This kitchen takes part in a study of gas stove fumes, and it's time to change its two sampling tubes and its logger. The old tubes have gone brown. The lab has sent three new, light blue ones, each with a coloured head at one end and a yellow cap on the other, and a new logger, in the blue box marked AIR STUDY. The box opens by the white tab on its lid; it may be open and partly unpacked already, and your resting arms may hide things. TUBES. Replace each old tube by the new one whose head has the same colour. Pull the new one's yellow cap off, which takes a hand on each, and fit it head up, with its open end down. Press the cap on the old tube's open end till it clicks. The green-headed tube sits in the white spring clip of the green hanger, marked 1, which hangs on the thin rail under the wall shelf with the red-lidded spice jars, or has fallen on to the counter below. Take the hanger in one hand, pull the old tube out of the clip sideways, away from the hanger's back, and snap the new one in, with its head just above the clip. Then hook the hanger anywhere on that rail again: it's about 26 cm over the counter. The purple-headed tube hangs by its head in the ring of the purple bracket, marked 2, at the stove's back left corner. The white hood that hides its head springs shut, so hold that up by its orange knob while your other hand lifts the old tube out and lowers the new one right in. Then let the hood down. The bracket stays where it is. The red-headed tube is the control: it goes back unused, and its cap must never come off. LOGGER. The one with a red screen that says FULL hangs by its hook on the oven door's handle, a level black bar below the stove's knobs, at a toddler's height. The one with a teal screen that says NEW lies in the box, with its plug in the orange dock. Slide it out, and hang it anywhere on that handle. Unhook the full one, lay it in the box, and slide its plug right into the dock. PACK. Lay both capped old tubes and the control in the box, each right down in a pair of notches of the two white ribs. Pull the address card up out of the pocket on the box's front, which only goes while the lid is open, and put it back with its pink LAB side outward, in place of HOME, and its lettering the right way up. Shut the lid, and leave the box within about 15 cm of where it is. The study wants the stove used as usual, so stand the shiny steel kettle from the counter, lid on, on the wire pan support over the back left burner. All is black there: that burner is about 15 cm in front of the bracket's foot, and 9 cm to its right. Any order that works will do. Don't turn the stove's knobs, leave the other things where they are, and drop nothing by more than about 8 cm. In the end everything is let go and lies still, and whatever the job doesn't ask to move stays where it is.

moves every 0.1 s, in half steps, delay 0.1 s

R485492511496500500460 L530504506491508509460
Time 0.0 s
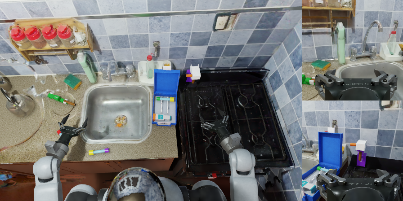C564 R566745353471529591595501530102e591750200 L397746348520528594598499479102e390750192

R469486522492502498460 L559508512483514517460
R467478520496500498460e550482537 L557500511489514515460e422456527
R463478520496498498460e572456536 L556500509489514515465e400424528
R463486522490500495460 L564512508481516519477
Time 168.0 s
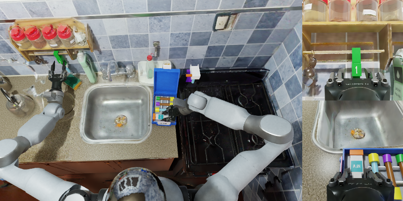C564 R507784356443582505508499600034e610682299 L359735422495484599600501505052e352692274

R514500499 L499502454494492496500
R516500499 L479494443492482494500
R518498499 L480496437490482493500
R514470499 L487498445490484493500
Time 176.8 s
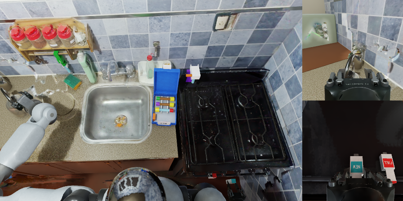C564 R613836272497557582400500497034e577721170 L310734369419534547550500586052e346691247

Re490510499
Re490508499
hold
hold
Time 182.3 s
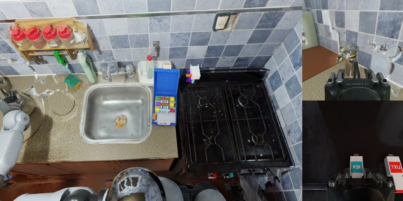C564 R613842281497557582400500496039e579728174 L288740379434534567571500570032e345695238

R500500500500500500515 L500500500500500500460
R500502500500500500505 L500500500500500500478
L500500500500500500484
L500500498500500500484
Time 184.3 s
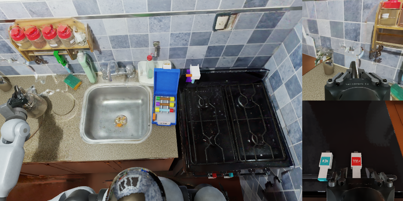C564 R588834269497557582400500496049e572712165 L323724373457536583589500546016e349704218

L562480496504514502490
Re514496505 L580482495504518502490
Re514494505 L552482497504512502490
L550482497502512500490
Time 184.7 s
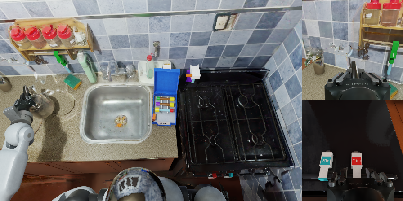C564 R588834269497557582400500496049e573712166 L335724371465535587593500537016e351706215

L560480496502516500490
L578480495504518500490
L550482497504512502490e503488488
L550482497504512502490e503484488
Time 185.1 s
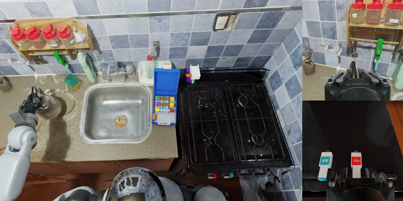C564 R588834269497557582400500496049e573712166 L346724370474536590596500528016e352706212

L562480496504516502490
L580480495504520502490
L548484497504512502490
L548484497504514500490
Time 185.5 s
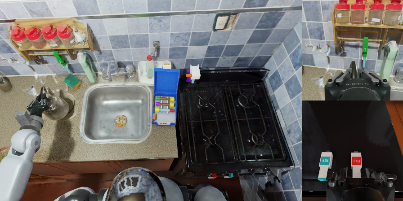C564 R588834269497557582400500496049e573712166 L358723368483536592598500518016e353704209

L562484494504518500490
L579484493504522502490e503484488
L550484497504514502490e500480494
L546484497504514502490
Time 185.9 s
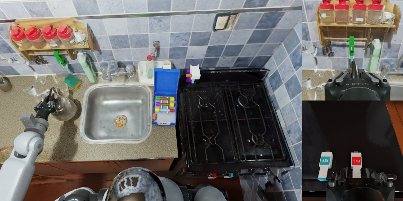C564 R588834269497557582400500496049e573712166 L370723367494536593600500506016e353703207

L560484494504520500490
L579484491502524500490
L548486495502514502490
L546484497504516502490
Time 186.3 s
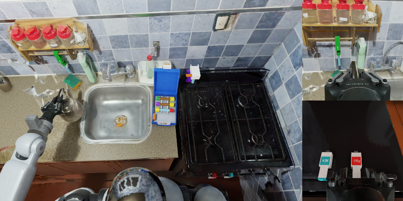C564 R588834269497557582400500496049e573712166 L382722365506536593600499493016e354702206

L562486494504522500490e498482498
L575486491504526500490e498480502
L546486497504516500490
L546486497504516500490
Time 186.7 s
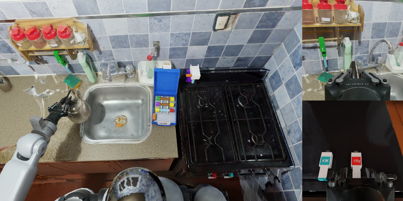C564 R588834269497557582400500496049e573712166 L394722363521535591598499478016e353700206

L562486494504522500490
L575486493504526500490
L575486493504524500490
L575486493504524500490
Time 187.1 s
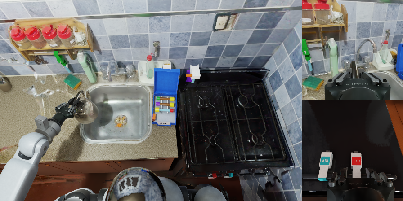C564 R588834269497557582400500496049e573712166 L408722361536535587592499462016e352699209

L579486493502526500490
L548488497502516500490
L546490497504514502490
L560488496504518502490
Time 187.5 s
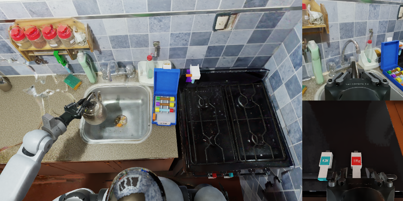C564 R588834269497557582400500496049e573712166 L417722360545535582588500452016e350698213

L581488493502522498490
L552490495502514498490
L550490497502512500490
L564488498504516500490
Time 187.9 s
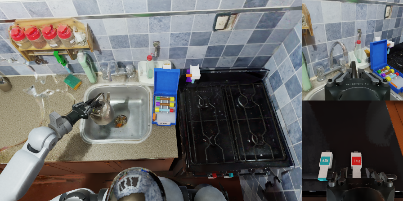C564 R588834269497557582400500496049e573712166 L429722359554535577582499443016e348697219

L580488495504520500490
L550490495502512498490
L550490497502510498490
L564488500502512500490
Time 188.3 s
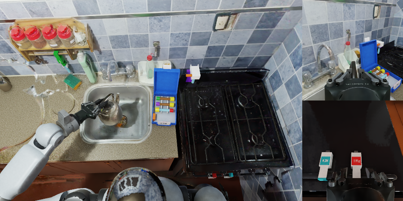C564 R588834269497557582400500496049e573712166 L441721358561535571576499435016e347696227

L582486495502518500490
L550488497504512500490
L548488501504508498490
L562488502502510498490
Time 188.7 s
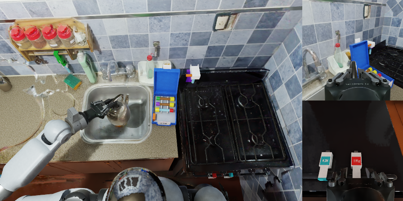C564 R588834269497557582400500496049e573712166 L452721358566535566571500430016e346694237

L580488495502516498490
L550488497504510500490
L548488499502508500490
L562488502502510500490
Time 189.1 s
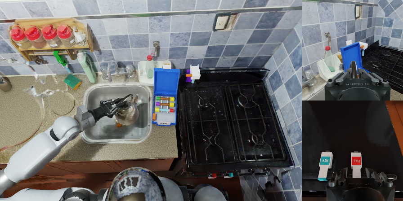C564 R588834269497557582400500496049e573712166 L464721357571535561565499424016e346692248

L580486497502514498490
L546486503504508498490
L546488505504508498490
L562488508502510498490
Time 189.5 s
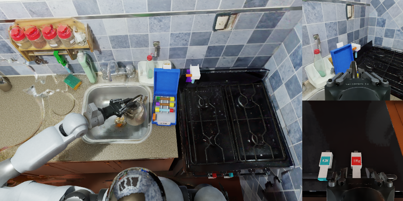C564 R588834269497557582400500496049e573712166 L476720357575535556560500420016e347690259

L578488503502512498490
L546488503502506498490
L546486507502506498490
L562486510504508498490
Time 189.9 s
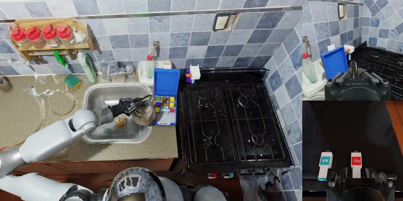C564 R588834269497557582400500496049e573712166 L488721357578536551555499416016e351688272

L578484509504510498490
L546486509502506498490
L545486511502506498490
L561486514504506498490
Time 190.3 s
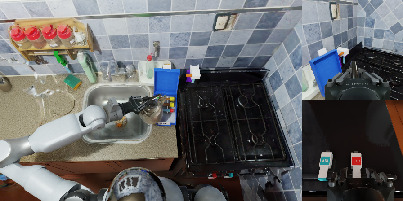C564 R588834269497557582400500496049e573712166 L501721359581536546550499413016e357687285

L577484511504508498490
L548484509502506498490
L545486513502504498490
L561486516502504498490
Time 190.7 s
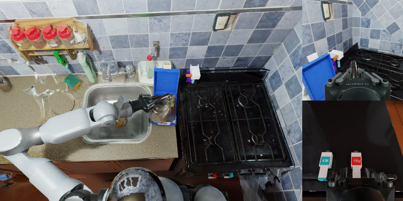C564 R588834269497557582400500496049e573712166 L513721360583536543546499411016e365685296

L577486513502508496490e554482561
L547484513504504496490e534482536
L543486517504504498490
L561486516502506498490
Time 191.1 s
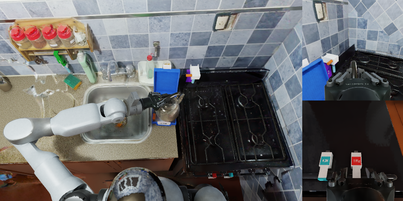C564 R588834269497557582400500496049e573712166 L522721362584536540543500410016e372683304

L577486513502508498490
L547484513
L545484517502502496490
L561484520502504496490
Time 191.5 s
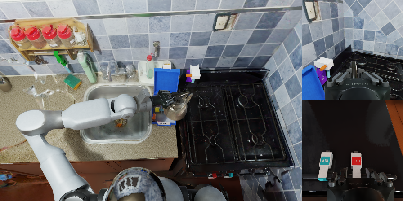C564 R588834269497557582400500496049e573712166 L534722364586536537540500408016e382683312

L577484515502506496490
L547482515
L545484521502502496490
L559488526e556486527
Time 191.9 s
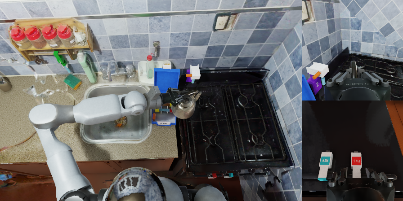C564 R588834269497557582400500496049e573712166 L545722366587536534537500407016e392683318

L575488523502504496490e570486532
L545488519
L542488529
L556492531
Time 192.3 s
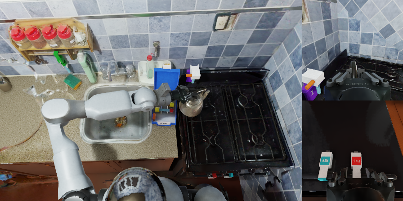C564 R588834269497557582400500496049e573712166 L556722370588535533535500406016e402682323

L570492530502502498490
L545488525
L542488531
L554492533
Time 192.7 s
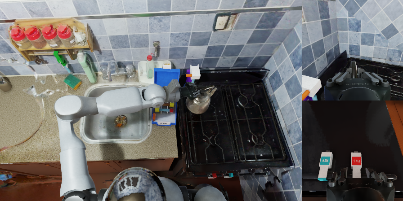C564 R588834269497557582400500496049e573712166 L568724375588535532534500406016e414683326

L560492530
L542488529
L527498524
L521506515
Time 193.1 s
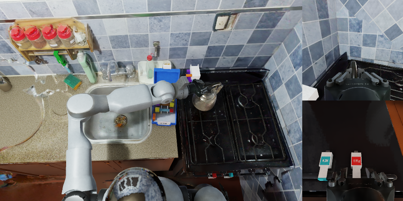C564 R588834269497557582400500496049e573712166 L575725379588535532535500406016e422684328

L519510509
L516506507
L511502509e514494501
L512500507e514492501
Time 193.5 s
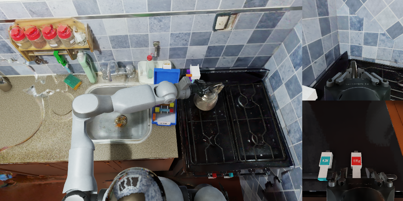C564 R588834269497557582400500496049e573712166 L578730380588535532535500406016e425686329

L512496505
L512492507
L512496505
L510496505
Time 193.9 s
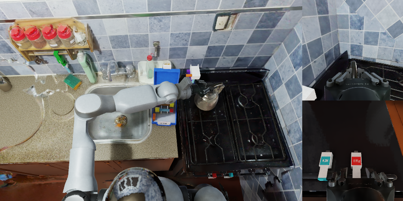C564 R588834269497557582400500496049e573712166 L580732381588535532535500406016e427686329

L508490502
L504486502
L504486500
L504486498
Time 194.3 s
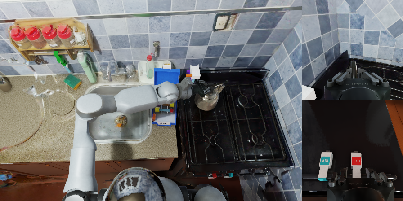C564 R588834269497557582400500496049e573712166 L580732381588535532535500406016e428686329

L504488498
L504490500
L502492500
L502494500
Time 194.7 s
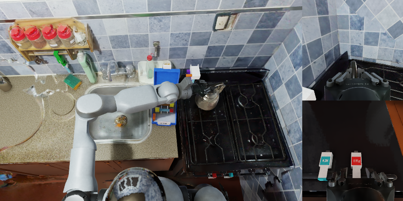C564 R588834269497557582400500496049e573712166 L580731381588534532535500406016e428686329

hold
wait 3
R500504504 L500502500
R499508510
R499510512 L500504500
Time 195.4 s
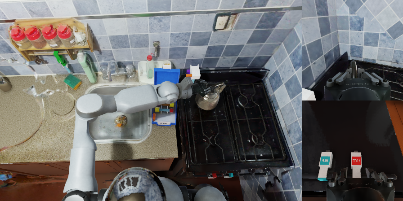C564 R588834270497557582400500496049e573713166 L581731381588534532534500406016e428686329

R499512510 L502504500
R500514508 L502506500
R499512510 L500506500
R499512510 L500508500
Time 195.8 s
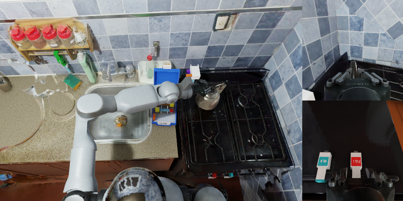C564 R588836272497557582400500496049e574715167 L581731381588534532534500406016e428686329

R499512510e515510509 L500508500
R499512510e517508511 L500508500
R497512510 L500508500
R500510508 L500510500
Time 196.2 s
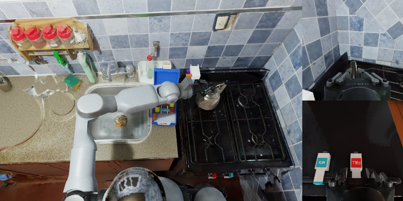C564 R587838275497557582400500496049e576717168 L581731381588534532534500406016e429686329

R502512508 L500508500
R501512510 L502506502
R499512510 L502506502
R499510510e517508511 L502506500e506492500
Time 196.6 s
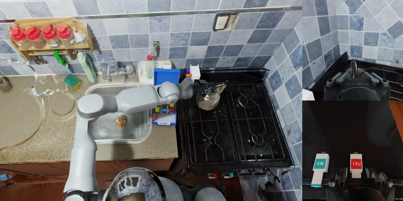C564 R587839277497557582400500496049e577719170 L582732381588534532534500406016e429687329

R501512510e521506513 L502508500e504492500
R499512512 L502504500
R499510512
R500508506 L500502500
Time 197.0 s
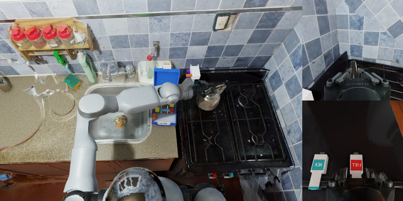C564 R587841279497557582400500496049e579721171 L582733381588534532534500406016e430686329

R502506502 L500508500
R502504498e514498507 L500512500
Re516496507 L500514500
L500516500
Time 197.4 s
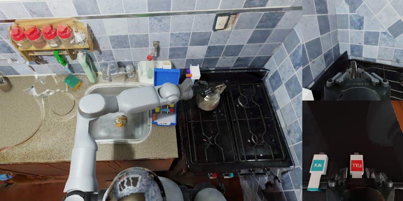C564 R587841280497557582400500496049e580721172 L582734382588534533535500406016e430687329

R498502496 L500516500
L500514500
L500514498
L500518498
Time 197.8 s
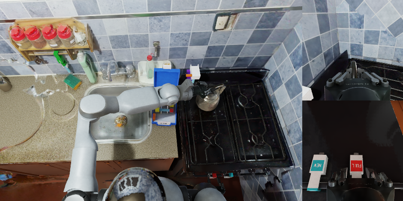C564 R587842280497557582400500496049e581721172 L582736382588533533534501406016e430688329

L498520498
Re512496505 L498518498
Re512496505 L496518500
L496516500
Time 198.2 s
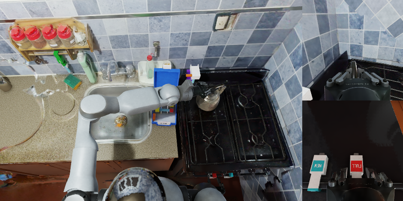C564 R587842280497557582400500496049e582721172 L583736382589533533534500406016e431688329

L496516500
L496516500
L496516500
L496516500
L500500500500500500490
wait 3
R500500500500500500460 L500502500500500500536
R500500500500500500460 L500502500500500500536
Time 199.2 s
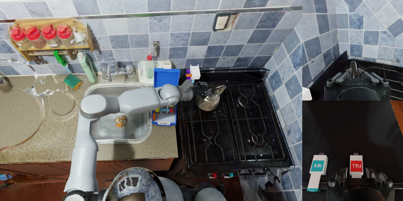C564 R587842280497557582400500496038e582720173 L583736381589533532534500406020e431688329

R500500500500500500461 L500500500500500500531
R500500500500500500466 L500498500500500500512
R500500500500500500466
R500500500500500500466
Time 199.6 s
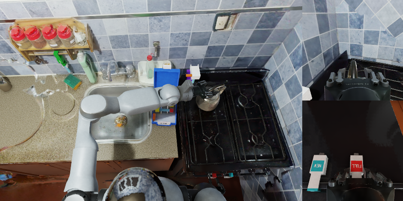C564 R587842280497557582400500496034e582720173 L583737381589533532534500406051e429688329

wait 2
R500490500 L473490490
R500482500 L447480481
R500476502 L435472474
R500482502 L464480472
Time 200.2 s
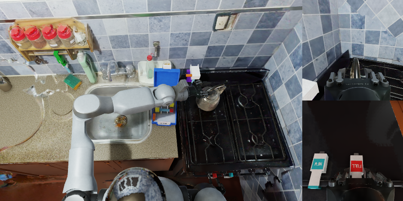C564 R587839279497557582400500496034e583718172 L573734380588533533535501406051e422686328

R500486504 L464484472
R500490504 L448482471500500502500
R500490504 L433478474
R500492504 L461486476
